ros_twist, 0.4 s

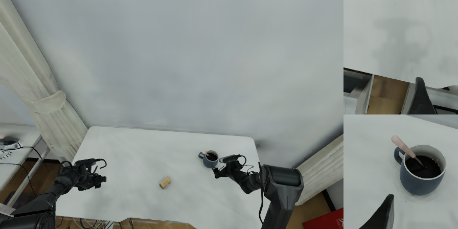R 398 -260 145, 68 30 -67, 40 -91 0, 99. L 228 360 216, 18 5 -98, 23 -97 0, 44. Camera -54 -18 1036, 67 4 -74, 6 -100 0

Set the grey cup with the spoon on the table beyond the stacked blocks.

right_twist: {linear: {x: 0.001, y: -0.002, z: 0.000}, angular: {x: 0.00, y: 0.00, z: 0.00}}
right_gripper: {position: 0.100}
left_twist: {linear: {x: 0.000, y: 0.000, z: 0.000}, angular: {x: 0.00, y: 0.00, z: 0.00}}
left_gripper: {position: 0.045}
